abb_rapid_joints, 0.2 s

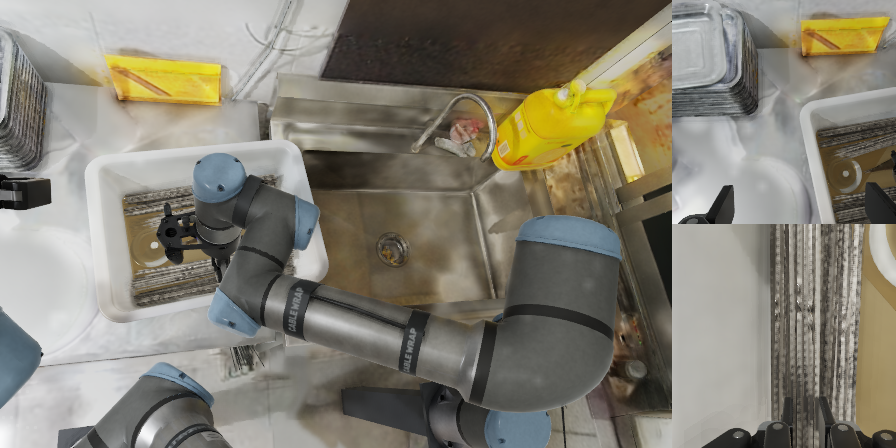R joints -26 -120 -89 -68 100 -35, 352 160 61, -21 -3 -98, 97 14 -22, 19. L joints -45 -54 -110 -86 71 42, 375 424 416, 47 0 -88, -1 -100 -1, 88. Camera 146 196 955, 30 -30 -91, -10 -95 28
T_ROB_R: MoveAbsJ [-26.1,-120.5,-89.2,-67.8,100.1,-35.5], vmax, fine, tool0;
T_ROB_R: g_MoveTo 19.4;
T_ROB_L: MoveAbsJ [-44.9,-54.1,-109.7,-85.6,71.2,42.1], vmax, fine, tool0;
T_ROB_L: g_MoveTo 87.6;

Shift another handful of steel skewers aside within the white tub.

T_ROB_R: MoveAbsJ [-26.1,-120.7,-89.5,-67.1,100.0,-35.4], vmax, fine, tool0;
T_ROB_R: g_MoveTo 0.0;
